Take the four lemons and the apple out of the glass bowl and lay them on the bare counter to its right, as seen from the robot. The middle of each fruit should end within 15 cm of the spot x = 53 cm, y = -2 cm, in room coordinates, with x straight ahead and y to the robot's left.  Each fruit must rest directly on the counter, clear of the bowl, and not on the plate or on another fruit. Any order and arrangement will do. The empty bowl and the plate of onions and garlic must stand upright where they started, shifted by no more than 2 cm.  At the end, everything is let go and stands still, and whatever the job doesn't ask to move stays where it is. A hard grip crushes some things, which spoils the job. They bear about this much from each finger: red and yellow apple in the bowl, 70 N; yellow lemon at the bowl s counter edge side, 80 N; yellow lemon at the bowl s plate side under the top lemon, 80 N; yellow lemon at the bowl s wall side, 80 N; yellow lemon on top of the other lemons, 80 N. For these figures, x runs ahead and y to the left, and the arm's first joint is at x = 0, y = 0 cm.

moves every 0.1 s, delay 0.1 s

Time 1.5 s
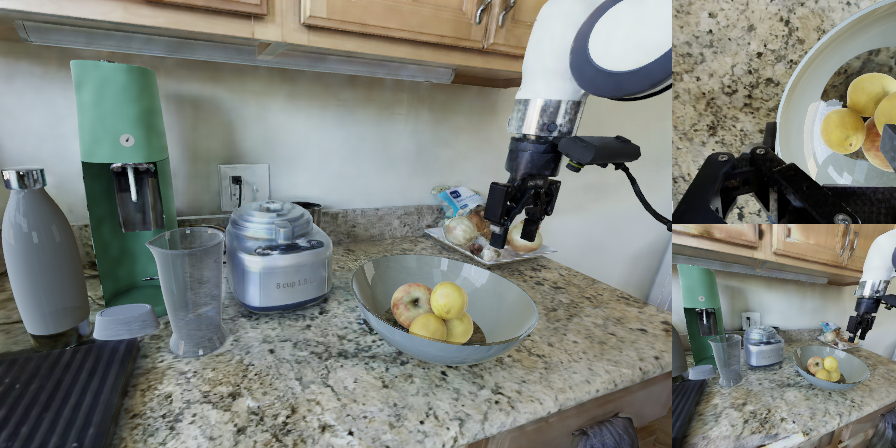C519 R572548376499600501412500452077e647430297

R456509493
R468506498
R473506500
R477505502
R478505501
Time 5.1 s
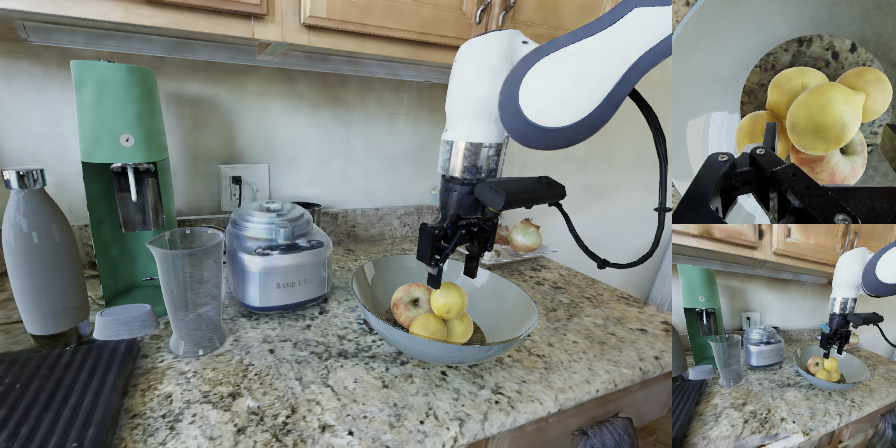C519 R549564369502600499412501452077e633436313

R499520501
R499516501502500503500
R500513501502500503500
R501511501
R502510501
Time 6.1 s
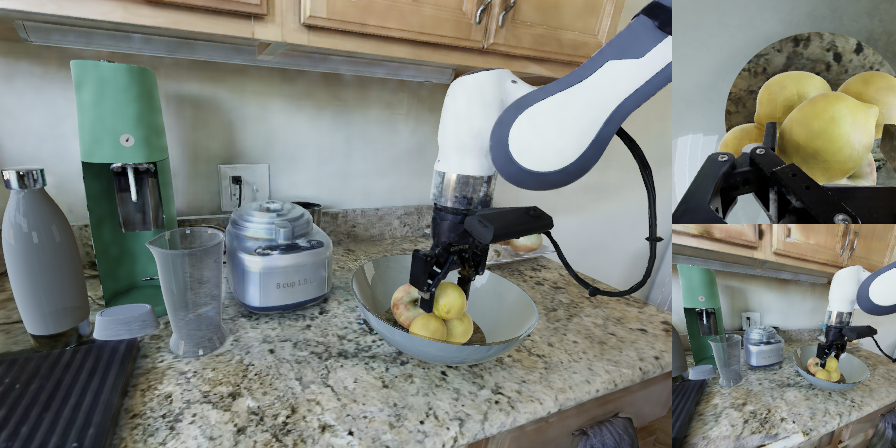C519 R547573369502600498412500452077e629440318

R504505501
R504504501502500501460
R504503501502500501460
R503502501502500502460
R503502501502500502460
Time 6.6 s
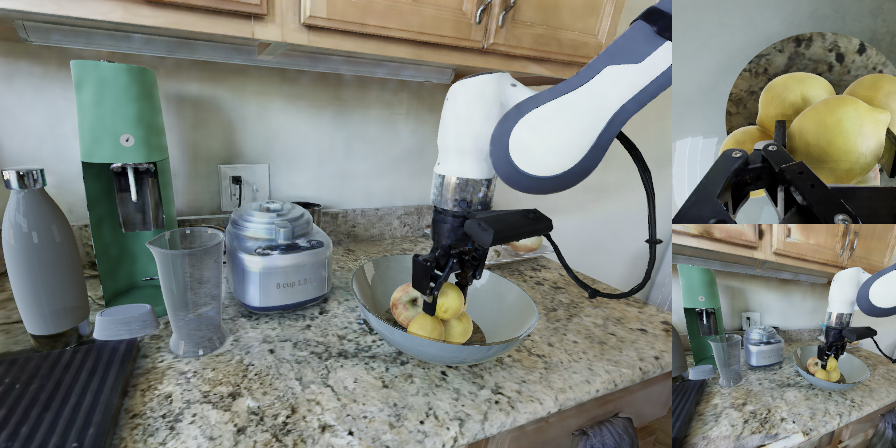C519 R548574369502600499412501452061e628440318

R503502500501500502460
R503502500501500502460
R503502500501500502460
R503502500
R503502500
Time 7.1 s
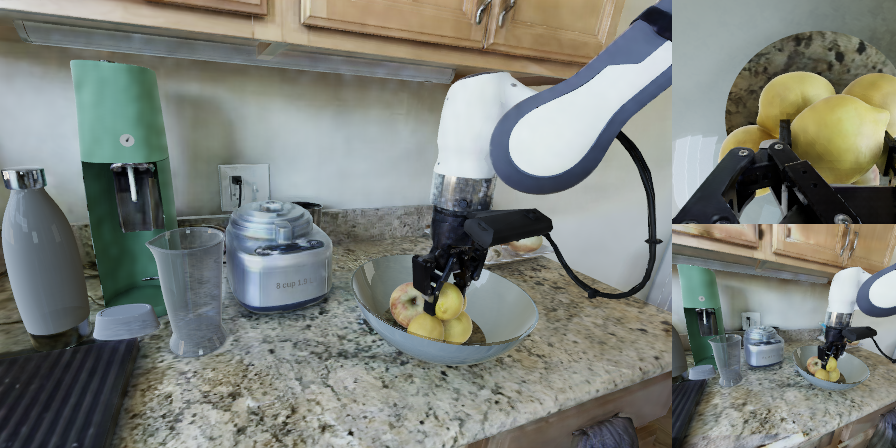C519 R548574369502600499412501452058e628440318

R504502500
R504502499
R504501498
R504501498
R504501498
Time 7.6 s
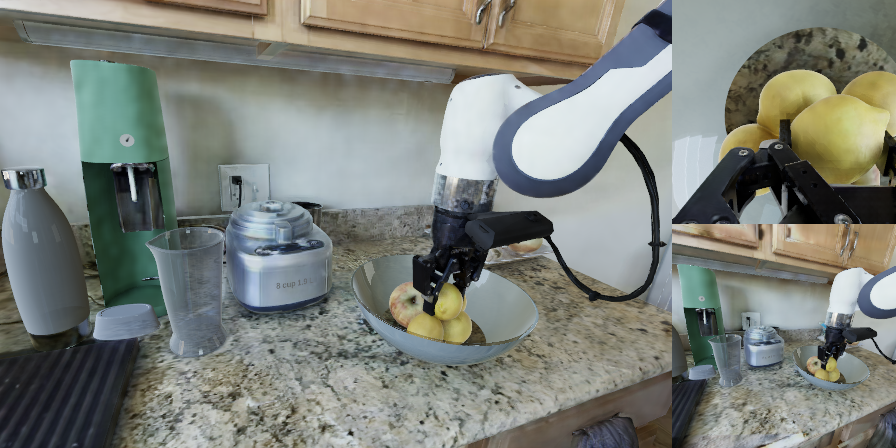C519 R547574370500600500412500452058e628440318

R504501498
R504501498
R504501498
R503501498
R503500498
R502500498
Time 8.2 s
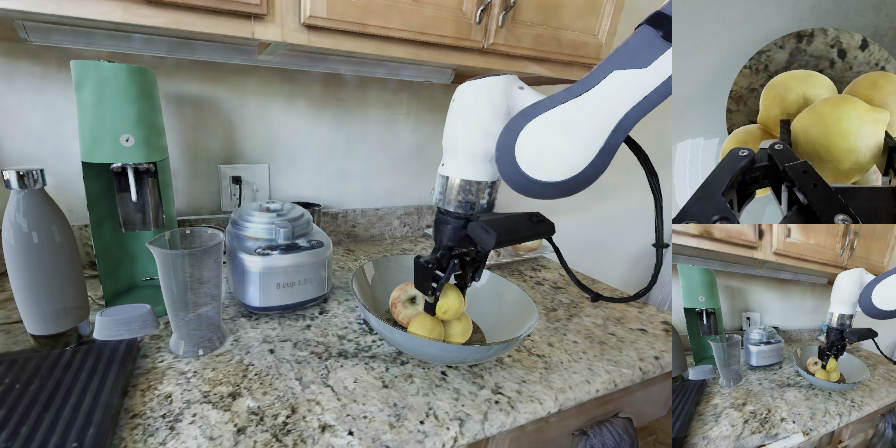C519 R548574370500600500412500452058e629440317

R502500498
R502500498
R502500498
R502487498
R502474499
R511458507500501499490
R519444515501503500490
R528446523501504500490
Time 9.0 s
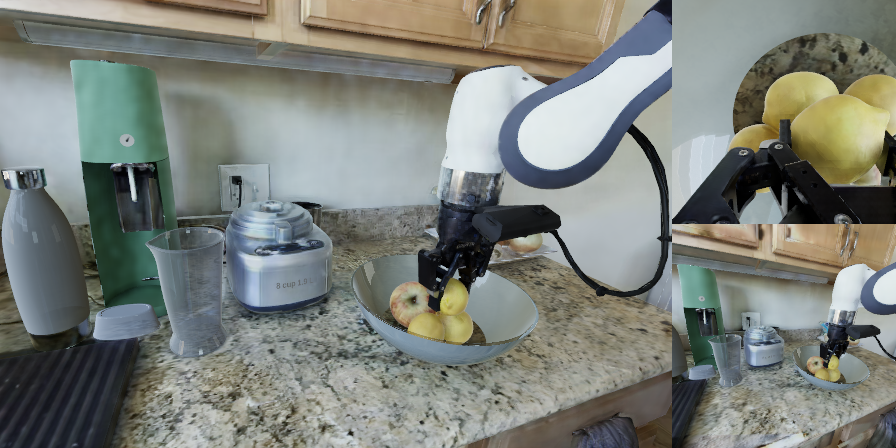C519 R550570370500600499412500453058e631438315

R534453528501505501490
R536464528501505501490
R537474528501505501490
R537479527501505501490
R536481527501505501490
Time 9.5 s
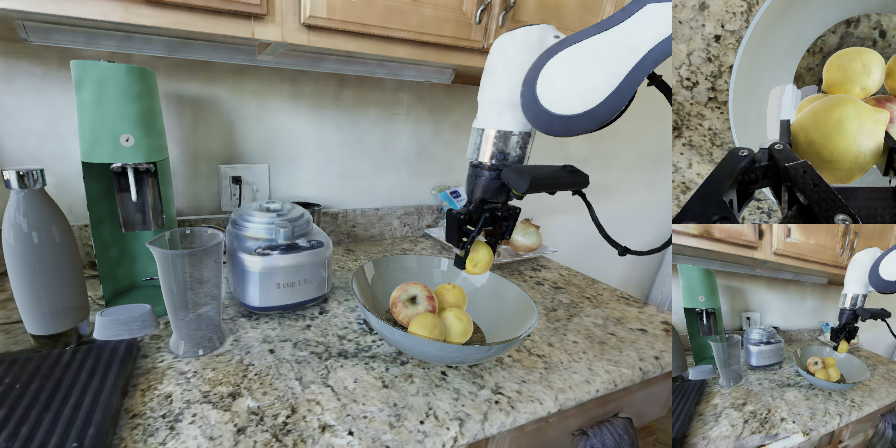C519 R563558380499600501409500459058e639434309

R535483528501505501490
R535485529501505501490
R535486530501505501490
R535489531502505501490
R534490532502505501490
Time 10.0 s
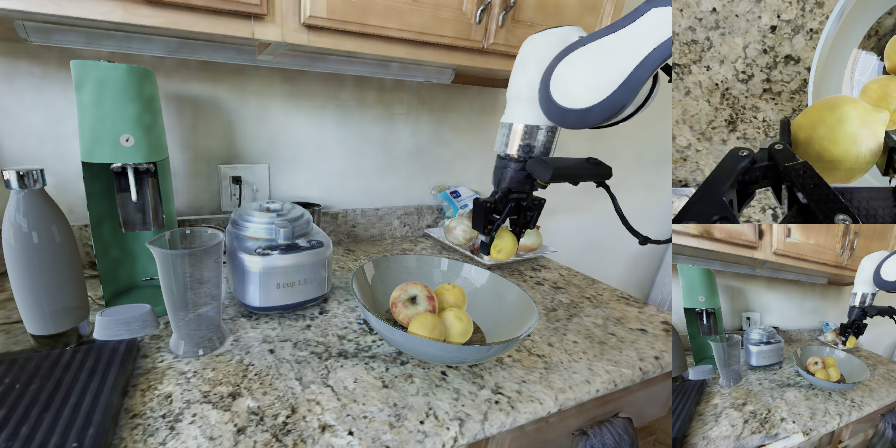C519 R579556392499600502406500467058e643432308

R533492532502504501490
R532494533502504502490
R532496534503504502490
R531498535503505502490
R531501536503505502490
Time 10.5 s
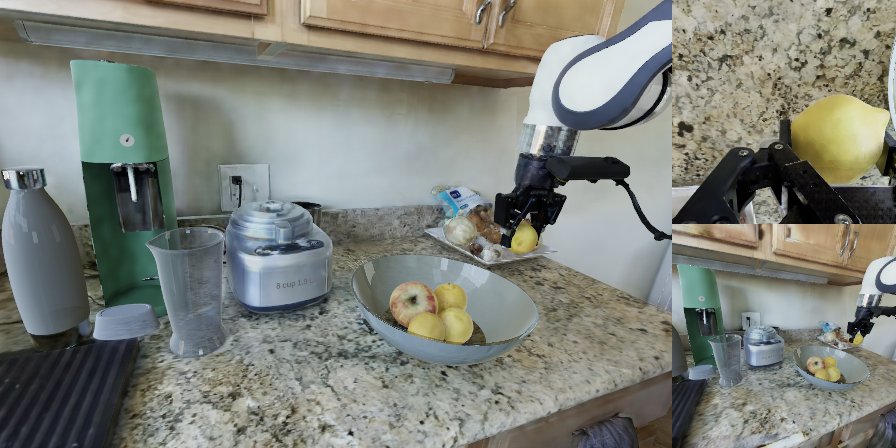C519 R594556402499600503404500473058e646432310

R530504537502505502490
R529507538502505502490
R528511539502505502490
R526514540502505502490
R525516541502505502490
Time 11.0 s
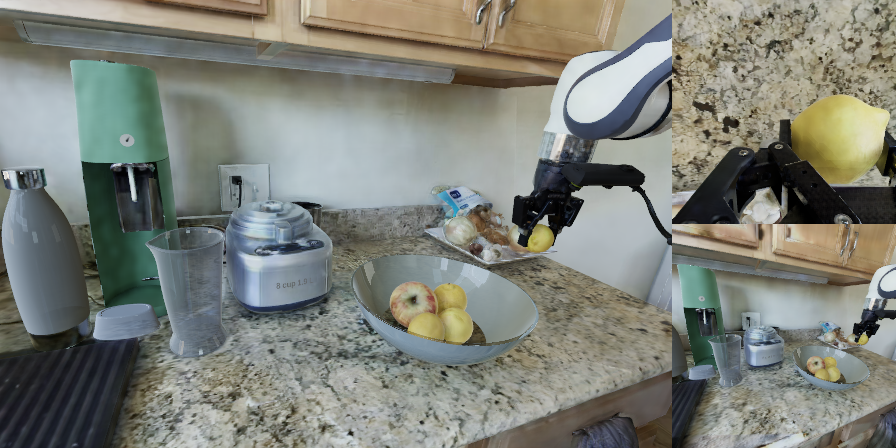C519 R607560410498600505402499480058e647433313

R522520541502504502490
R520524541503504502490
R518527541503504501490
R513533538502505501490
R507535535502505501490
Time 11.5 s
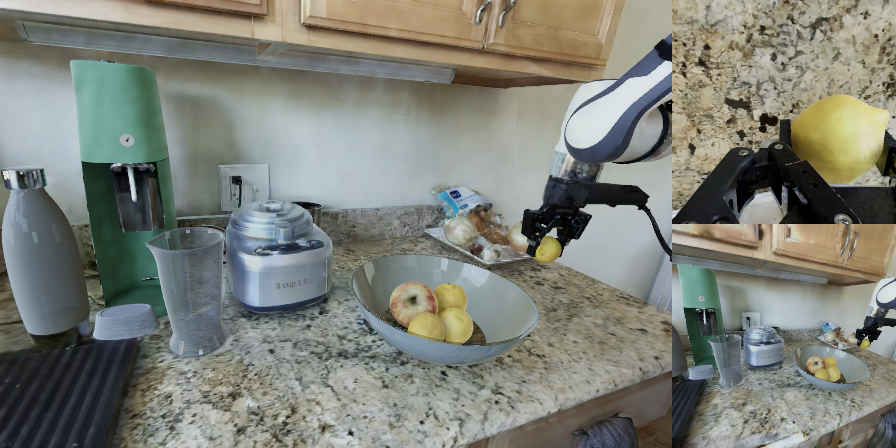C519 R619571419498600507401499487058e646437323

R503533532502505502490
R499524527502503502490
R497520524
R495516522
R494513521
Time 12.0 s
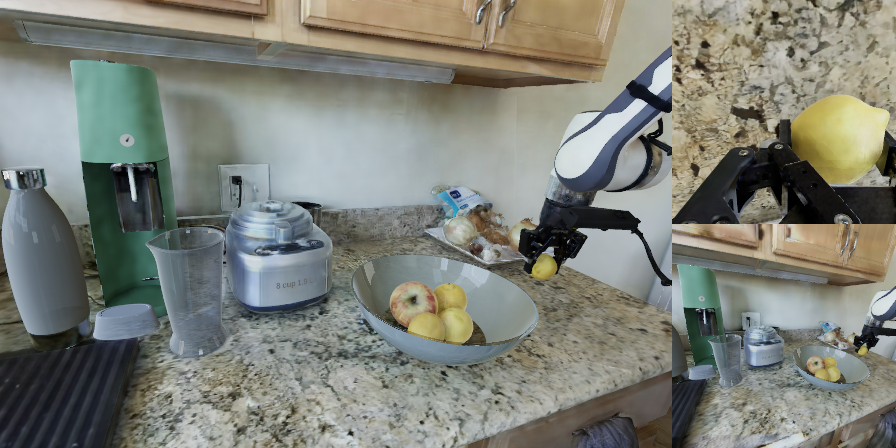C519 R622582423497600507400498492058e644442331

R494512520
R494509520
R494508519
R493507519
R493507518
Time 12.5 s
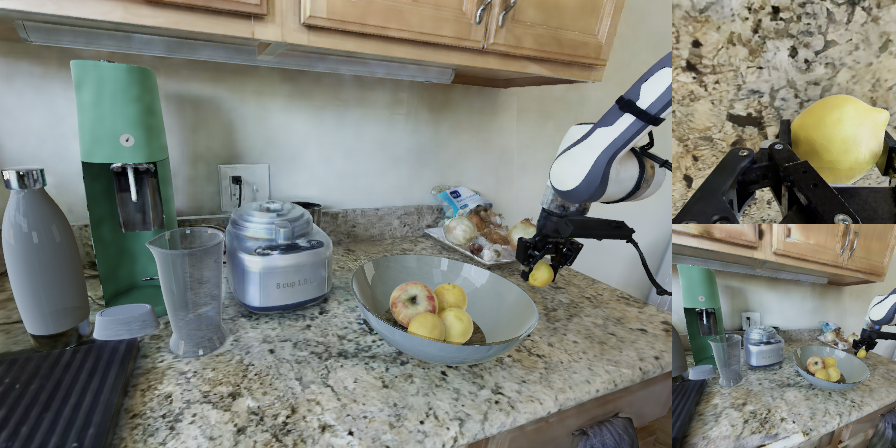C519 R622587424498600508400498492058e643444335

R493505518
R493504517
R493503517
R493501517501500501520
R493500516501500501520
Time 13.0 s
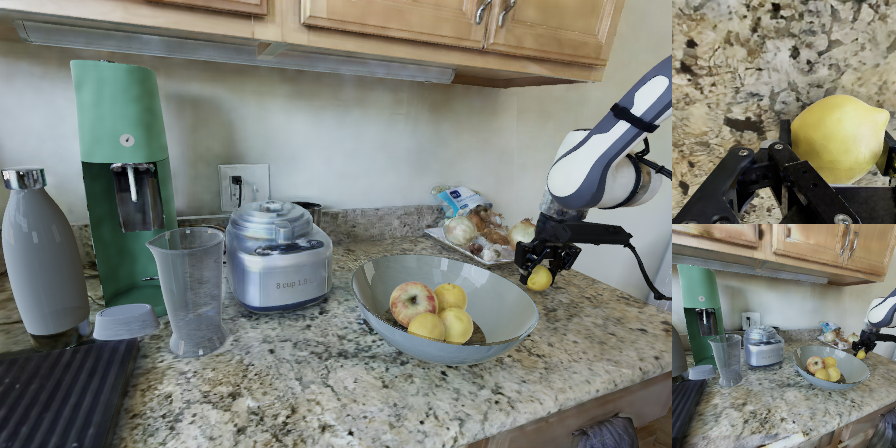C519 R622589424498600508400498492058e643445337

R493499516501500501520
R493499515501500501514
R493500515501500501505
R493500514
R493500514
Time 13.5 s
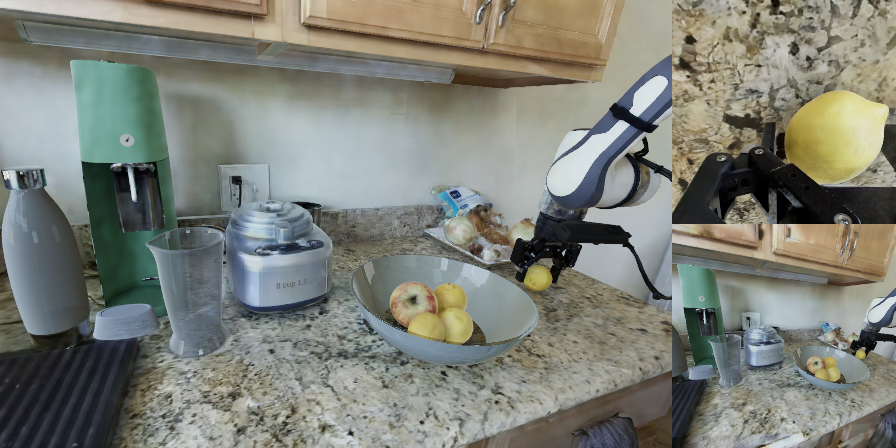C519 R622589425498600508400498492078e643446337

R493500514
R493500514
R493500514
R494501512
R496501508
R498501504
hold
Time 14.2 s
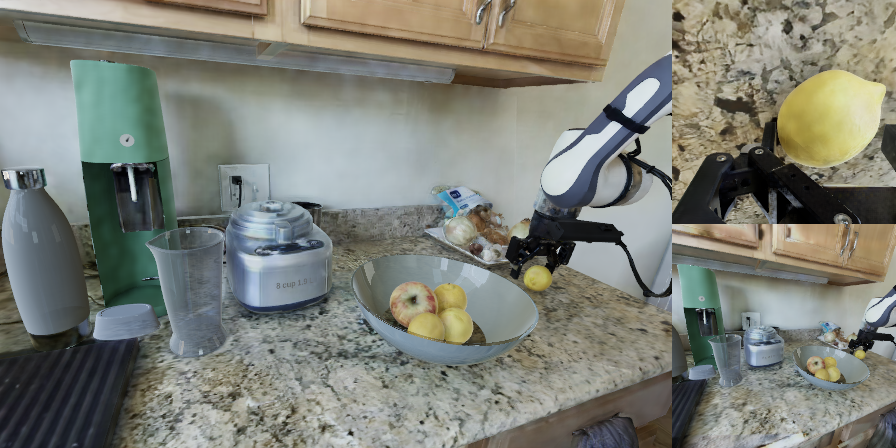C519 R620589429497600509400498492078e642447339

hold
R500499498
R500499497
R500499497
R500499498
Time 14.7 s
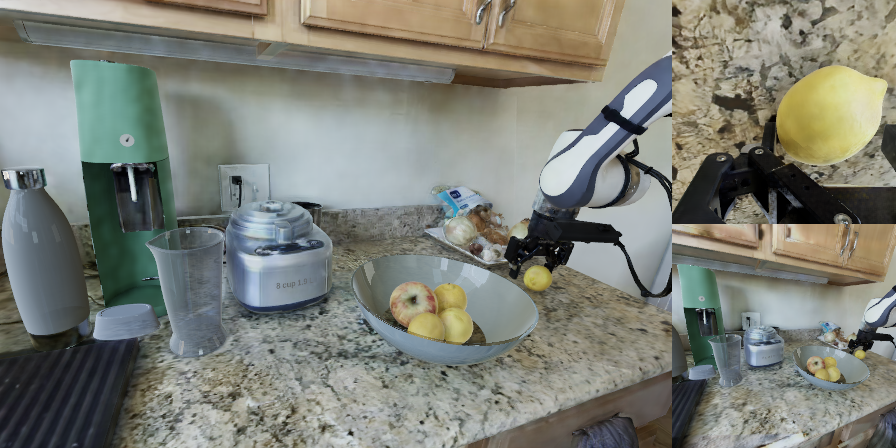C519 R620590429497600509400498492078e642447339

R501499498
R501499498
R501499498
R501499498
R500499497
R500499497
R500499497
R501499498
R501499498
R501499498
R500498498
R500498498
R500498498
R500498498
R500498499
R500498499
R500498499
R500498499
R500485498
R501472496
R496454490500501500500
R491441484500503500500
R479440472500505500495
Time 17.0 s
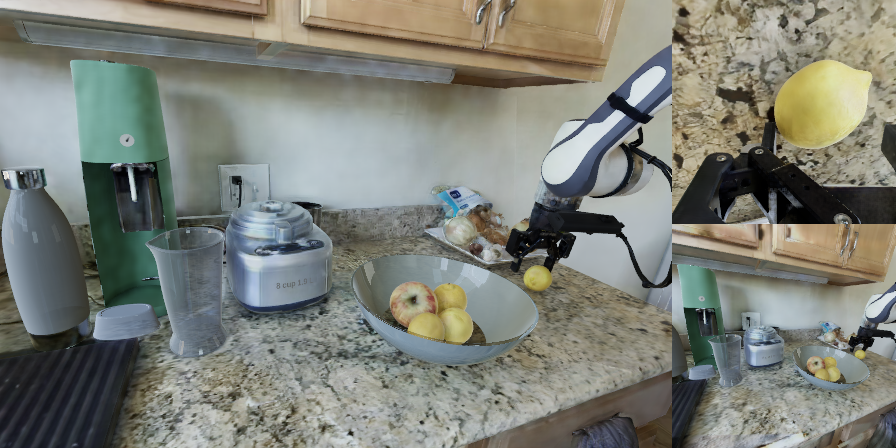C519 R619583429496600508400497492078e643444335

R468443460499507499495
R465458455499507498500
R466470455499506498500
R470480459500506498500
R483489471500505498500
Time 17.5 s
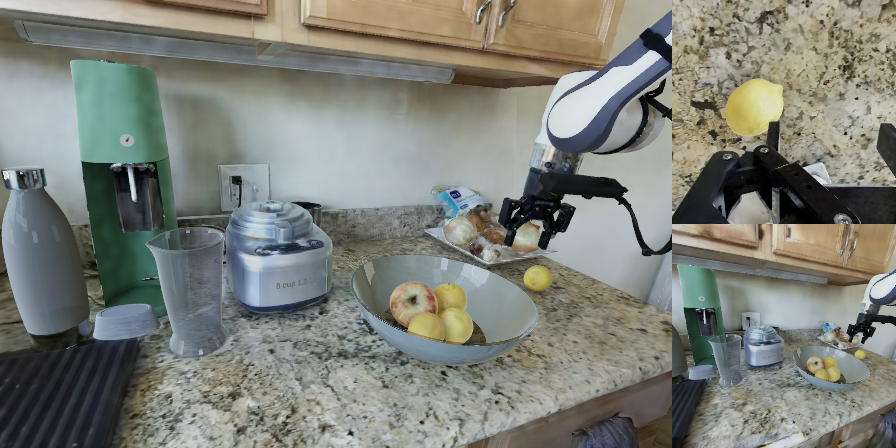C519 R605564418495600506400495499073e644436321

R484492472500505497500
R481492472500505497500
R474491468501505497500
R480493474501504498500
R479493473501504498500
